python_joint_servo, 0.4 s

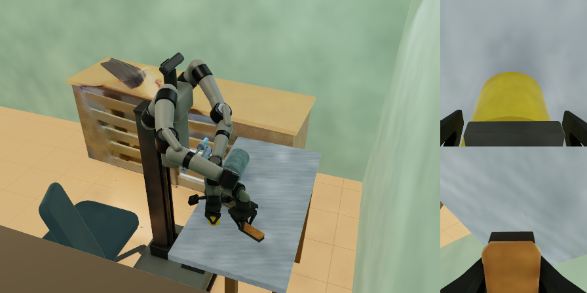R joints -56 58 -46 -64 -51 -60 -50, 476 -423 148, 13 -9 -99, 51 86 -1, 34. L joints -49 -34 -90 -50 -30 7 -73, 304 -299 32, 0 1 -100, -25 97 1, 74. Camera 743 -1456 1250, -28 78 -56, 94 34 0
right.servo_j([-0.978, 1.010, -0.805, -1.125, -0.889, -1.044, -0.878])
right.gripper.move(0.034)
left.servo_j([-0.857, -0.586, -1.569, -0.873, -0.520, 0.122, -1.270])
left.gripper.move(0.074)

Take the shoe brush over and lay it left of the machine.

right.gripper.move(0.022)
left.servo_j([-0.982, -0.511, -1.509, -1.034, -0.456, 0.165, -1.322])
